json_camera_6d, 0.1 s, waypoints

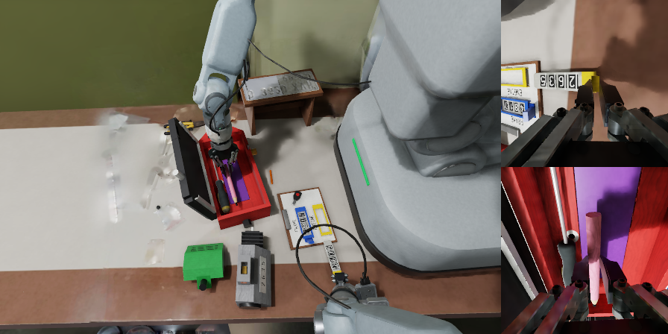R -74 28 967, 9 74 66, 96 -25 14, 13. L 260 322 839, 26 6 96, 14 99 -10, 8. Camera 911, -1 -54 -84
{"right": {"position": [-0.074, 0.028, 0.967], "rotation": [-0.268, -0.622, 0.736, 0.959, -0.246, 0.141], "gripper": 0.013}, "left": {"position": [0.260, 0.322, 0.839], "rotation": [0.955, -0.161, -0.248, 0.140, 0.985, -0.097], "gripper": 0.008}}

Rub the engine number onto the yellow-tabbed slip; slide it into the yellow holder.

{"right": {"position": [-0.076, 0.037, 0.988], "rotation": [-0.269, -0.628, 0.730, 0.959, -0.248, 0.139], "gripper": 0.000}, "left": {"position": [0.265, 0.317, 0.841], "rotation": [0.954, -0.163, -0.251, 0.145, 0.985, -0.088], "gripper": 0.000}}
